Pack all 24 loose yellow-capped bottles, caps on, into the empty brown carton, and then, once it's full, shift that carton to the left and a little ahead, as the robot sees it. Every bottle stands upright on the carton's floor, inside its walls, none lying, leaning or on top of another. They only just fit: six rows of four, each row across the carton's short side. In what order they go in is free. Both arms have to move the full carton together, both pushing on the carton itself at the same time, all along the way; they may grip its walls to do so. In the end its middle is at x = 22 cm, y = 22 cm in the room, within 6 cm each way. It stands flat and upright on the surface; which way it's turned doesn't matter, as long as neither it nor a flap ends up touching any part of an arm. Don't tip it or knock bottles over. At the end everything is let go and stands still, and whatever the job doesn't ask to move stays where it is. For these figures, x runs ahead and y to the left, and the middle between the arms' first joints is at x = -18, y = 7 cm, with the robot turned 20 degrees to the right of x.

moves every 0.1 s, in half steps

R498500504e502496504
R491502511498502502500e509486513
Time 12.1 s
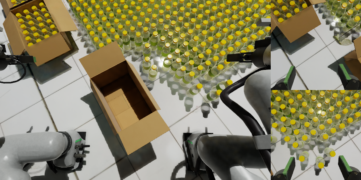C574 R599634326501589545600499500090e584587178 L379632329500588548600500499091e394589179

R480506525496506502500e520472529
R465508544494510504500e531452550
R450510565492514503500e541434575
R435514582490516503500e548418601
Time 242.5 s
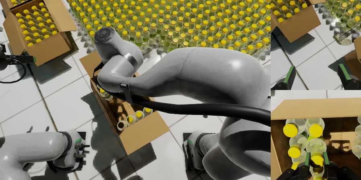C574 R471683324499600496548496412030e559569262 L379632329500588548600500499091e394589179

R502538502508500501490
R502530502508500501490
R502528502508498501490
R502526502510498501490
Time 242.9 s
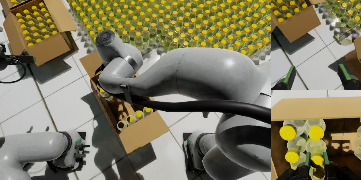C574 R471687324500600495548496412030e558570263 L379632329500588548600500499091e394589179

R502526502510498501490
R502524502508500501490
R502522502508500501490
R502518502508500501490
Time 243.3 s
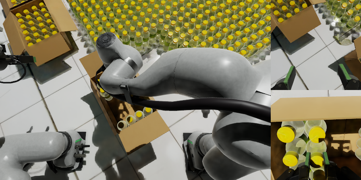C574 R471690324500600495548496412030e557571264 L379632329500588548600500499091e394589179

R504512502510500501490
R504508502510500501490
R504506502510500503490
R504506500508498501490
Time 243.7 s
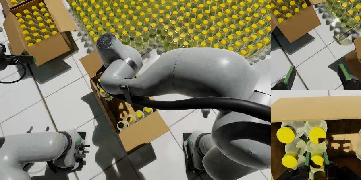C574 R471690325500600496548497412030e557571264 L379632329500588548600500499091e394589179

R504506500508498501490
R504504500508500501490
R506500500
R506500502
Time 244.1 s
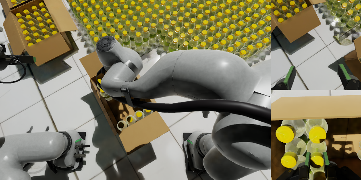C574 R471691324499600498548499412030e557571263 L379632329500588548600500499091e394589179

R508500503
R506500502
R506500504
R504500504
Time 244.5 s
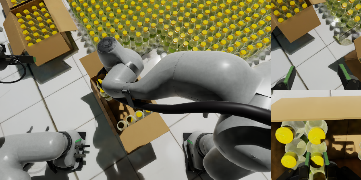C574 R471691324499600500548500412030e558570263 L379632329500588548600500499091e394589179

hold
hold
hold
R502500502500500500514
R502500502500500500508
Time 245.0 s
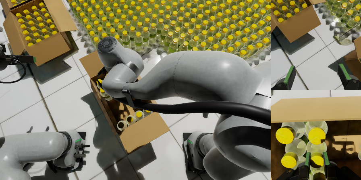C574 R471691325499600500548500412033e558570263 L379632329500588548600500499091e394589179

R500500500500498500508
hold
R499502492
R499502490
R499502490
R499502492
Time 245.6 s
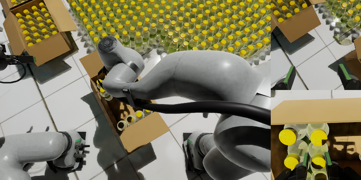C574 R472691326499600501548501412038e558570263 L379632329500588548600500499091e394589179

R499502492
R498502494
R500500496
R500482498
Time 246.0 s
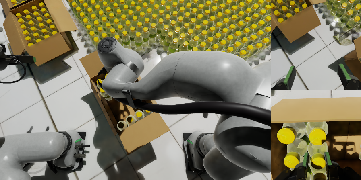C574 R471691325499600501548501412038e558570262 L379632329500588548600500499091e394589179

R502464498
R504432502
R507406508
R516402527492496505500
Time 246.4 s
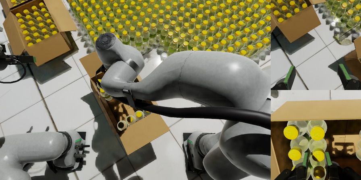C574 R472683325499600501549501413038e560569260 L379632329500588548600500499091e394589179

R529412544489494509500
R544444565485490513519
R551470577485490513519
R553490582485488513517
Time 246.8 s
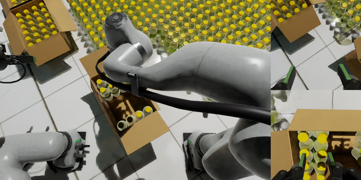C574 R478674334493600496553501415053e564567259 L379632329500588548600500499091e394589179

R549498581485488515507
R543500581483486515500
R541502585483486515500
R538504589483486515500
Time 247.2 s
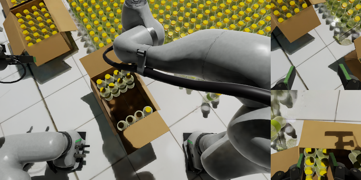C574 R487673345486599490558500419056e566568263 L379632329500588548600500499091e394589179

R538506591483486515500
R536506590483486515500
R536506590483486517500
R532508594483488517500
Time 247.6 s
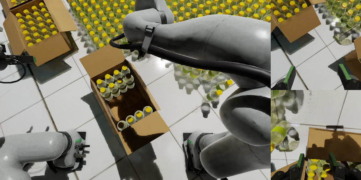C574 R495673356481597483564499423056e566571271 L379632329500588548600500499091e394589179

R528510598483488517500
R510514603483486517500
R491518606483486517500
R467524606483486517500
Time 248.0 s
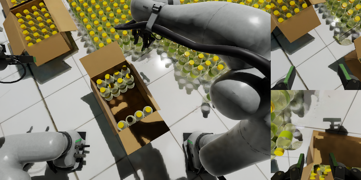C574 R498673368475594476568499427056e566577282 L379632329500588548600500499091e394589179

R449528603483486517500
R434532598483486517500
R426532594483486519500
R415532577487490515500
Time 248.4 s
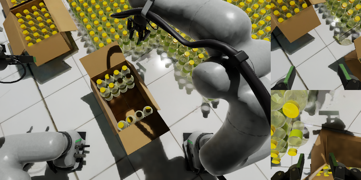C574 R490676379471590468573500432056e561590295 L379632329500588548600500499091e394589179

R408530564491494509500
R407526538494498506500
R413520519
R426516505
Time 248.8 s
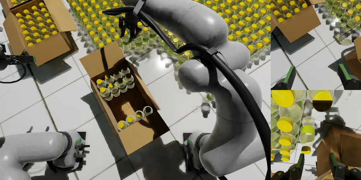C574 R478679383468588465576502435056e556603302 L379632329500588548600500499091e394589179

R452512505496504500500
R466510502496506498500
R474510500496506498500
R476512498496506498500
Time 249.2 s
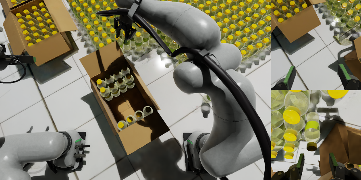C574 R472679383468588466576502435056e553606303 L379632329500588548600500499091e394589179

R478512499496506498500
R478514499496506498500
R480514501496506498500
R478514501496506498500
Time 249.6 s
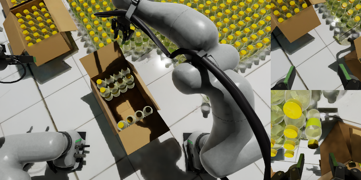C574 R469679381468588465576502435056e551607302 L379632329500588548600500499091e394589179

R478514501496506498500
R480514501496506498500
R486514503496506498500
R492514505496506498500
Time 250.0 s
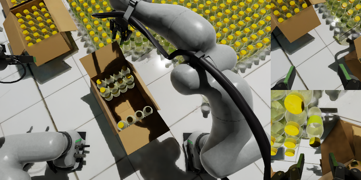C574 R467679380468588465576502435056e550607302 L379632329500588548600500499091e394589179

R496514506496506498500
R498514506496506498500
R498514506496506498500
R498512506496506498500
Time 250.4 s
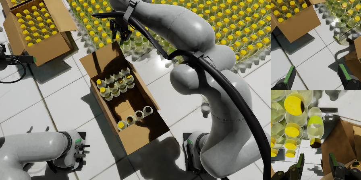C574 R467680381468588465575501434056e550608303 L379632329500588548600500499091e394589179

R498508504
hold
hold
hold
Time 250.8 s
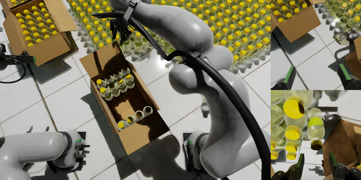C574 R466681381468588465574500433056e550610304 L379632329500588548600500499091e394589179

hold
hold
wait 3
R496516494
R489530489
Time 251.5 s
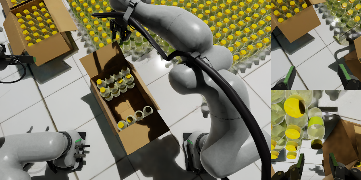C574 R466681381468588464574500433056e549611303 L379632329500588548600500499091e394589179

R487542487
R487546489
R488544495
R490538497
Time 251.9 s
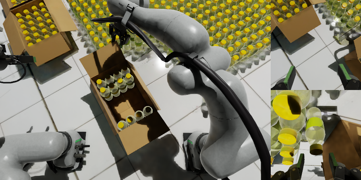C574 R464687379469588463574498433056e548612303 L379632329500588548600500499091e394589179

R492534499
R494532500
R496528500
R496524500
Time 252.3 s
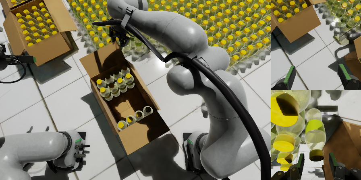C574 R464690378469588463574497433056e548612303 L379632329500588548600500499091e394589179

R498518502504498504500
R498514502504498504500
R498510504506498504460
R498508504506498504460
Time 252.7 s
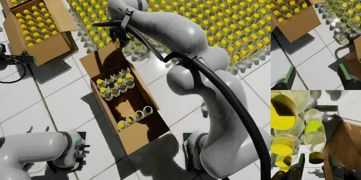C574 R464692378469588463574497432049e548612303 L379632329500588548600500499091e394589179

R498506504506498504460
R498506502504498504460
R500504500504498504464
R502502500504498502470
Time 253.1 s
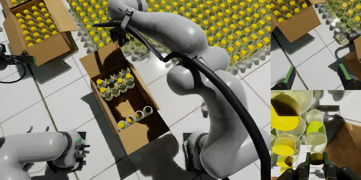C574 R463692378468588464574499433030e548612303 L379632329500588548600500499091e394589179

R504502500502500502470
R504502500502500500470
R504502500
R504502500
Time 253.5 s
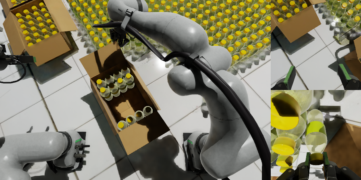C574 R463692378468588465574500433030e548610303 L379632329500588548600500499091e394589179

hold
hold
R508484504
R513466509
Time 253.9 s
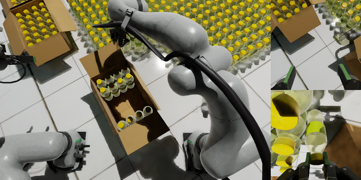C574 R463692378468588465574501433030e549610303 L379632329500588548600500499091e394589179

R531440518
R547414525
R573384521
R593364516
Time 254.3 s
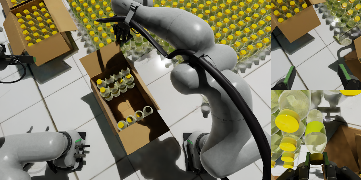C574 R470685382468588466574501432030e552606302 L379632329500588548600500499091e394589179

R593346488496500500490
R585338457496504500490
R555376449
R547376429
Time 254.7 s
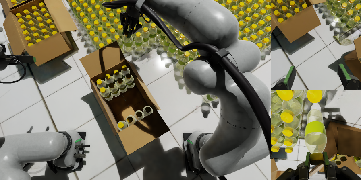C574 R482667382466588468572502431030e558595298 L379632329500588548600500499091e394589179

R545372419494502500490
R550360407494504500490
R541384424494506500490
R545378421496506498490
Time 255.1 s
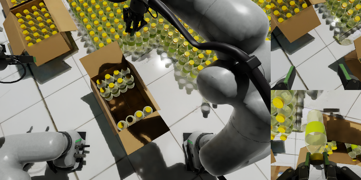C574 R487652373466588468572502430030e563583288 L379632329500588548600500499091e394589179

R534398414494508498490
R522408405494510498490
R507426396494512498490
R497440390496512498490
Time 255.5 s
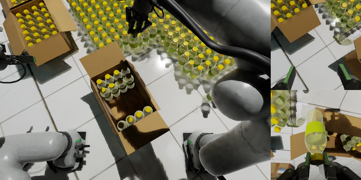C574 R491642362465588467570501428030e567574278 L379632329500588548600500499091e394589179

R483456387496512498490
R473468388500512498490
R467474390500512498490
R467476392500512498490
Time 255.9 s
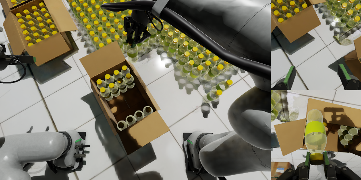C574 R488641347464588467567500426030e570568266 L379632329500588548600500499091e394589179

R467474392500514498490
R469472396502514500490
R467470396502514500490
R467468396502514500490
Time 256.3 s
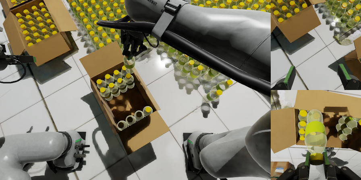C574 R485641333463587468564499423030e573564254 L379632329500588548600500499091e394589179

R466468398502514500490
R464468398502514500490
R464468400502512500490
R464466400502512500490
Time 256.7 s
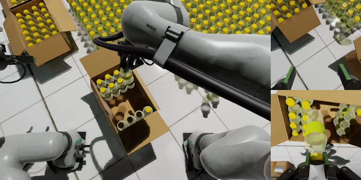C574 R481642318462587470561499421030e577562244 L379632329500588548600500499091e394589179

R462466399504512500490
R462464399504512500490
R460464399504512500490
R460464399502514500490
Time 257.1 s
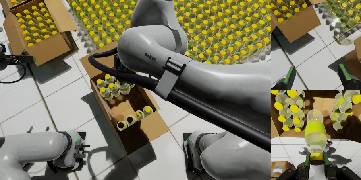C574 R478642304462588472558499419030e581562234 L379632329500588548600500499091e394589179

R460464401502514500490
R460462401502512502490
R460462403502512502490
R462462411502510502490
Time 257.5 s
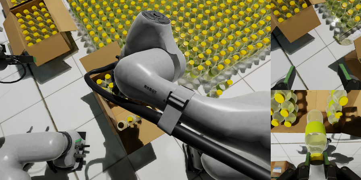C574 R474642290461588473554499416030e584562226 L379632329500588548600500499091e394589179

R465460426502510502490
R466462438502508502490
R467462448502508502490
R467464456502508502490
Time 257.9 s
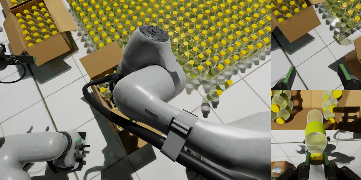C574 R473643282460588475552499415030e587563221 L379632329500588548600500499091e394589179

R466462460502508502490
R468462466502506502490
R470462470
R470466472
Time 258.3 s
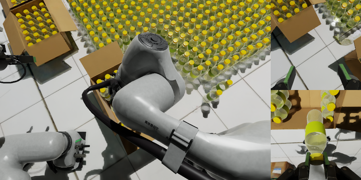C574 R472643279460589476551499414030e588564219 L379632329500588548600500499091e394589179

R470468472
R468470470500504504490
R468468472
R469464476
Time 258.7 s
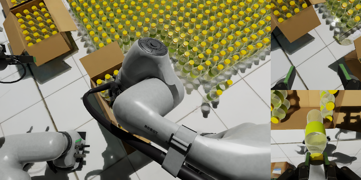C574 R472645277460588476550499413030e589564218 L379632329500588548600500499091e394589179

R471460480
R471456482
R471456484
R473460486
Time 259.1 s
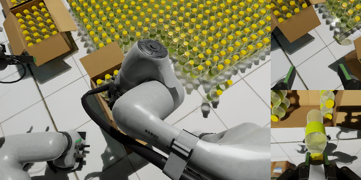C574 R470643276459588477549500413030e589564217 L379632329500588548600500499091e394589179

R479468491
R488482495
R496496500
hold
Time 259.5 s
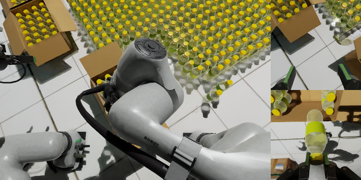C574 R468639275457588478548502412030e589564216 L379632329500588548600500499091e394589179

R502506500
R502506502
R502504502
R500502504
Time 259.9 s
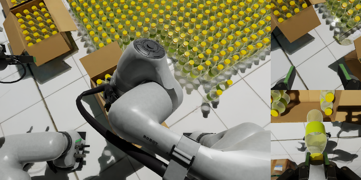C574 R468640274458588477549500413030e589564217 L379632329500588548600500499091e394589179

R500498504
R502498504
R502498504
R502500504
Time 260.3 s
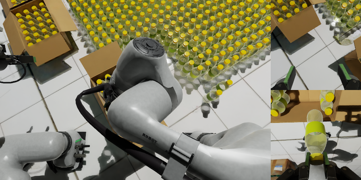C574 R468640275458588477549500413030e589564217 L379632329500588548600500499091e394589179

R502500502
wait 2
R498500496
R495500490
R497500490
R497500490
R497502492
R497502492
R497514492
R497528492
R496548494
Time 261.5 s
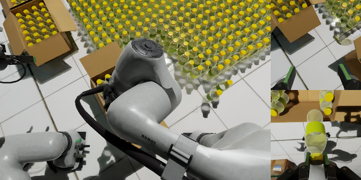C574 R468641274459588476549499413030e588564217 L379632329500588548600500499091e394589179

R496568498
R492588499
R488600499
R488606497
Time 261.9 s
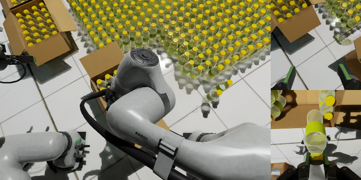C574 R467651273460588475549498413030e586563220 L379632329500588548600500499091e394589179

R488608497
R492608497
R494608500
R496606500
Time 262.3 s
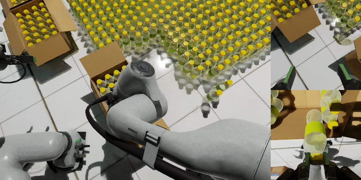C574 R465666273459588475549498413030e581562226 L379632329500588548600500499091e394589179

R500606498
R500580498
R500574496
R500564496
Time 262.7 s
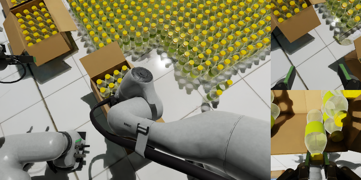C574 R465677273459588475549498413030e576562232 L379632329500588548600500499091e394589179

R502558496
R502554496
R502548496
R502544496
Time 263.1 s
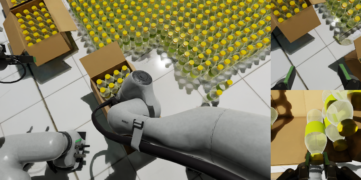C574 R465684273459587475549498413030e573562236 L379632329500588548600500499091e394589179

R502536496
R502532494
R502528494
R502528494
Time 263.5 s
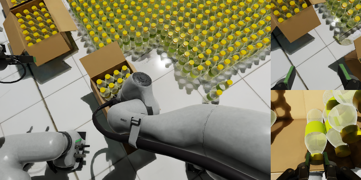C574 R465688274459587475549498413030e571563239 L379632329500588548600500499091e394589179

R504524494
R504522494
R504522494
R504518494
